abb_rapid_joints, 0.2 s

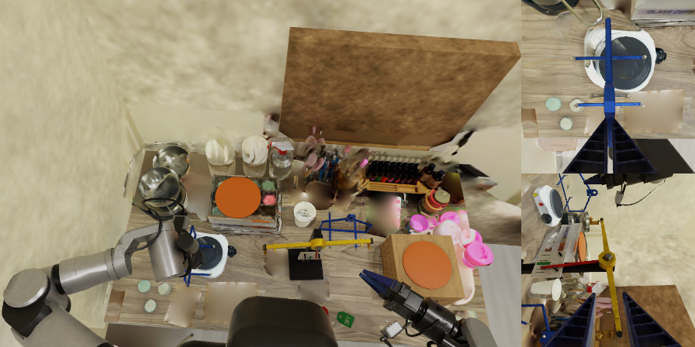R joints 17 -65 5 -91 10 -67 -123, 306 -266 276, 45 89 0, 0 0 100, 34. L joints -53 74 -48 -130 69 85 20, 328 222 195, 23 0 -97, 2 -100 0, 7. Camera 31 14 1301, 48 1 -88, 7 -100 2
T_ROB_R: MoveAbsJ [16.6,-65.2,4.9,-91.3,10.4,-67.1,-122.7], vmax, fine, tool0;
T_ROB_R: g_MoveTo 34.2;
T_ROB_L: MoveAbsJ [-53.0,74.5,-47.9,-130.2,68.6,85.1,19.9], vmax, fine, tool0;
T_ROB_L: g_MoveTo 6.8;

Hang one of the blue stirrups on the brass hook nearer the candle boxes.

T_ROB_R: g_MoveTo 34.5;
T_ROB_L: MoveAbsJ [-53.9,72.2,-48.6,-130.1,68.6,84.3,27.7], vmax, fine, tool0;
T_ROB_L: g_MoveTo 0.0;
